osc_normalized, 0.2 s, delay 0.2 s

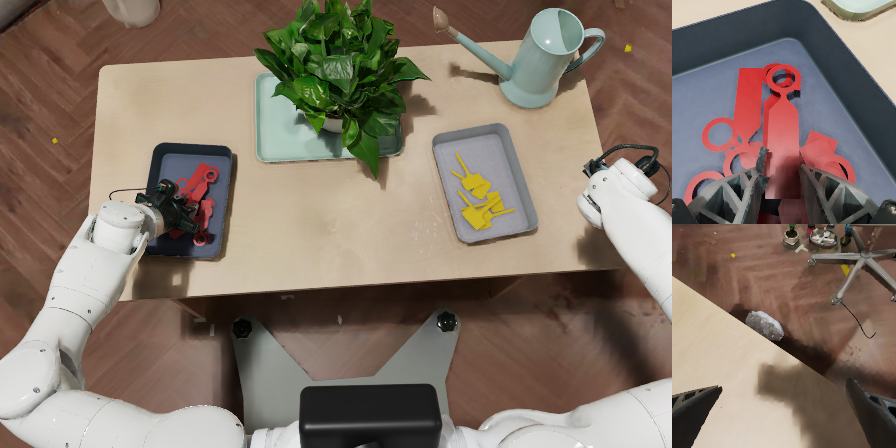R 471 -528 150, 36 -46 -81, -79 -62 -1, 81. L 502 357 29, 51 -29 -81, -50 -87 0, 22. Camera 74 30 1177, 31 0 -95, -1 -100 0

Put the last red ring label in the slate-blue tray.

[0.000, 0.000, 0.000, 0.000, 0.000, 0.000, -1.00, -0.002, -0.003, 0.001, 0.006, 0.006, 0.004, 0.11]
